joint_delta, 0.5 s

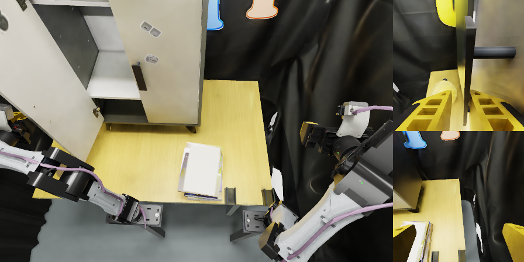R joints -40 57 101 -84 -32 -24, 189 -306 623, 85 -2 -53, -2 -100 1, 94. L joints 77 103 93 -54 75 61, 243 594 497, 97 -11 -23, -11 -99 1, 18. Camera -130 30 1160, 47 1 -88, 6 -100 2

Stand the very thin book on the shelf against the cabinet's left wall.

L595317294578467443501
